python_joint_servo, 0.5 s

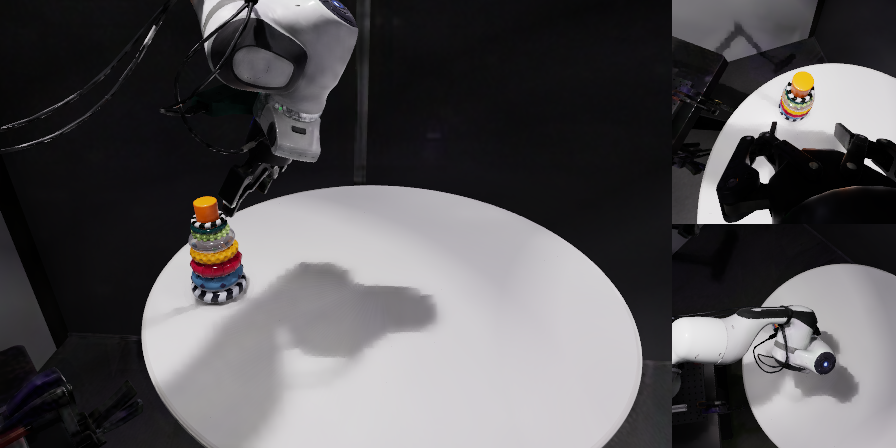R joints 4 17 -4 -118 35 119 48, 536 111 209, -17 48 -86, 94 35 1, 88. Camera 184 -485 537, 60 64 -48, 72 -69 -1
arm.servo_j([0.076, 0.292, -0.071, -2.058, 0.609, 2.076, 0.846])
arm.gripper.move(0.088)

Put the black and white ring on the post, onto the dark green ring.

arm.servo_j([0.080, 0.307, -0.079, -2.038, 0.584, 2.072, 0.858])
